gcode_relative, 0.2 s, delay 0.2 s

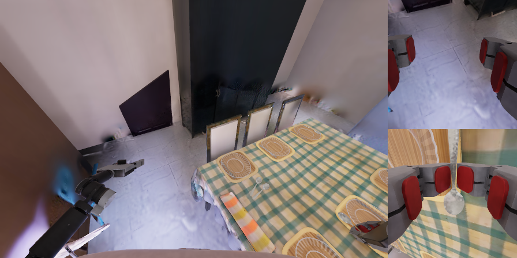R 267 -862 44, 29 -34 -90, -33 85 -42, 9. L 610 423 133, 73 2 -68, 3 -100 0, 106. Base. Camera 77 1 902, 76 1 -65, 1 -100 0

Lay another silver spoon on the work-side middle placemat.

T1 G91 G1 X-2.1 Y-5.4 Z1.1 A-0.8 B0.2 C1.3 S8.7
